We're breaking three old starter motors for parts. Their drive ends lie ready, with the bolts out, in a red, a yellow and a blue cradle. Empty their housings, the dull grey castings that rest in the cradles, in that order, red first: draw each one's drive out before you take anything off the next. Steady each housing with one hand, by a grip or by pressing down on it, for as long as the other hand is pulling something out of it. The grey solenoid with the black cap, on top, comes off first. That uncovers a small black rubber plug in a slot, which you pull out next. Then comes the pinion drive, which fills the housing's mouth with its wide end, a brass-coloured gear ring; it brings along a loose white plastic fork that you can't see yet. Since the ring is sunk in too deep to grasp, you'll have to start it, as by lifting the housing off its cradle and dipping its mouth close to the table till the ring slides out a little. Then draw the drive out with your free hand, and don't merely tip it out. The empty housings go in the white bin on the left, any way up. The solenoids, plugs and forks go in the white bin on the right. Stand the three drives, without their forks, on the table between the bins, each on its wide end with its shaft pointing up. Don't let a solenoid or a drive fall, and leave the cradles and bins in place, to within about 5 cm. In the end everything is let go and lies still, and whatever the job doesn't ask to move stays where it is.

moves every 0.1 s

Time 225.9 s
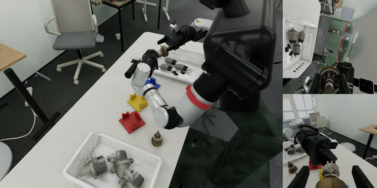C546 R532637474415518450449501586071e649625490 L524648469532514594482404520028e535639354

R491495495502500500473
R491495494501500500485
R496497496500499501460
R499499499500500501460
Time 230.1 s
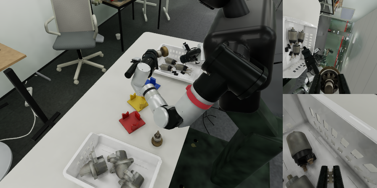C546 R585713548468570564590500544008e650632478 L524648470532514594482404520028e535639354

R502503498
R500501498
R500501498
R500502498
R500502498
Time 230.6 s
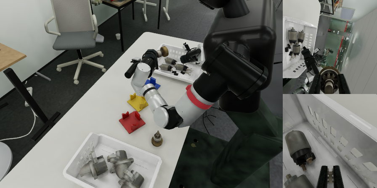C546 R586714548469570564590500544008e650632478 L524648470532514594482404520028e535639354

R500501498
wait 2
L502504499499501503490e500500499
L508515498498503511490e498499497
L517528496496506521490e496498494
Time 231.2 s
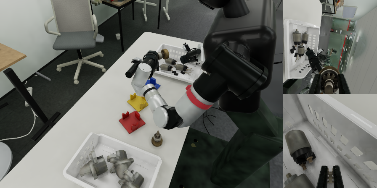C546 R586714547469570564590500544008e650632478 L525651469532517593490403522028e534639354

L524541492495510530490e494497491
L527550486495514538490e492496489
L528557478495518542490e491495486
L529558471496523545490e491494485
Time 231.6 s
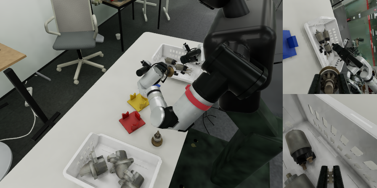C546 R586714547469570564590500544008e650632478 L537674462533546582553419524028e531637348

L527557465498526545490e491493484
L526553461500529544490e491492483
L524548458501530541490e491492483
L523541458502530536490e492492484
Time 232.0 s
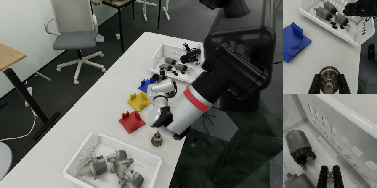C546 R586714547469570564590500544008e650632478 L547695446528567569594468492028e528634342

L521533460502529530490e493492486
L518525464502525523490e494493488
L514517473503519516490e496495490
L508509484502511509490e498497494
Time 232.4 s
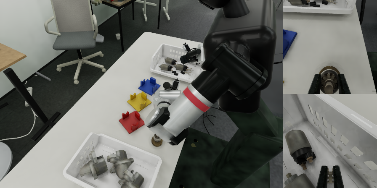C546 R586714547469570564590500544008e650632478 L554705433528574561592498461028e526632337

L503503494501504504490e499499498
hold
L501499501
L500499501
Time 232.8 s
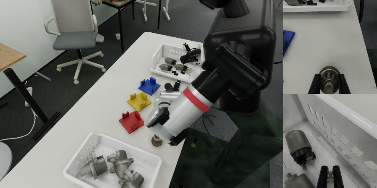C546 R586714547469570564590500544008e650632478 L554706432527574561591500459028e526631337

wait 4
L500504500
L500509500
L500510499
R500500500500500500519 L500505500500500499530
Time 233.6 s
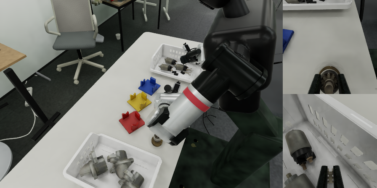C546 R586714547469570564590500544010e650632478 L554708432528574561591500459030e526632337

R500500500500500500519 L500501501500500500530
R500500500500500500514 L500501500499500500524
L500502498499500500505
L499502498
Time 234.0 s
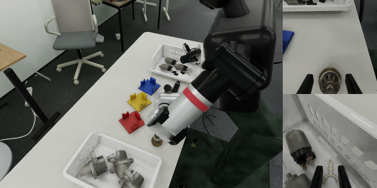C546 R586714547469570564590500544025e650632478 L554708433528574562591500459056e526632338

L499503498
L500502498
R500496500 L499496496
R500491500 L498490494
R501488501 L496487494
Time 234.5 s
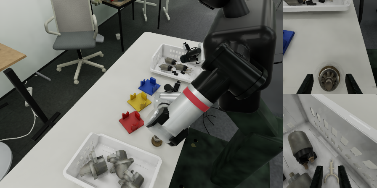C546 R586712547469570564590501544025e651632478 L554706432528574561591500458056e526631336

R501488502 L496487494
R501488502 L496487494
R501488502 L495487494
R501492502 L496492496
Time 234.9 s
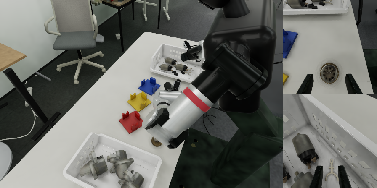C546 R586708547469571564590501544025e653629479 L553701429528574561591500458056e524628333

R501496502 L498497498
R501499502
R501499502
R501499502
R501499502
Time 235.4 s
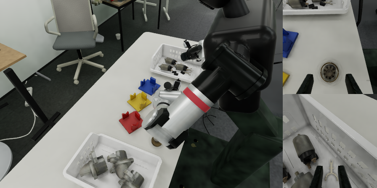C546 R586707547469570564590500544025e654629480 L553700429528574561591500459056e524628332

hold
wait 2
L500489501e499498498
L500465502500500499500e496494493
L499447502e494490489
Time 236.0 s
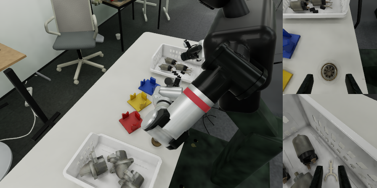C546 R586707547469570564590500544025e654629480 L553691429528574561591499459056e523626331

L499454500e495491491
L499479499e498496496
L500496499
hold
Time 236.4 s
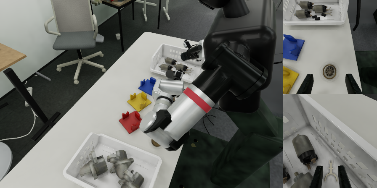C546 R586707547469570564590500544025e654628480 L553683429528574561591499459056e522625328

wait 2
R500489502e505494504
R501464504e514483508
R499445502e521475510
R499453498e517478508
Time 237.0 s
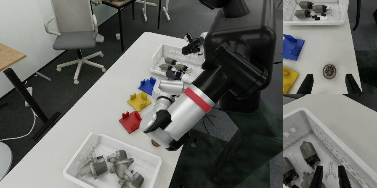C546 R586693548469571564590500543025e659623483 L553683429528574561591499459056e522625328

R500479497e508489503
R501496499
hold
hold
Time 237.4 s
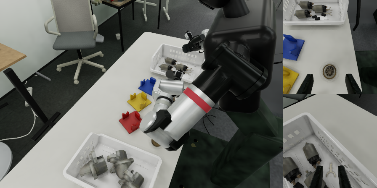C546 R586689547469570564590500544025e661620483 L553683429528574561591499459056e522625328

hold
hold
hold
hold
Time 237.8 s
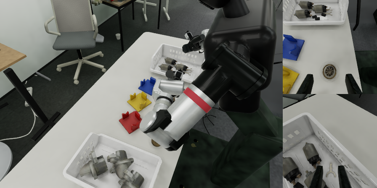C546 R586689547469570564590500544025e661620483 L553683429528574561591499459056e522625328

hold
hold
hold
hold
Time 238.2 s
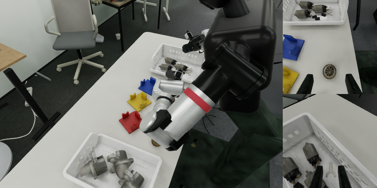C546 R586689547469570564590500544025e661620483 L553683429528574561591499459056e522625328

hold
hold
hold
hold
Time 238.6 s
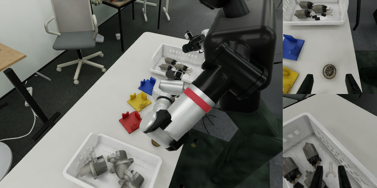C546 R586689547469570564590500544025e661620483 L553683429528574561591499459056e522625328

done
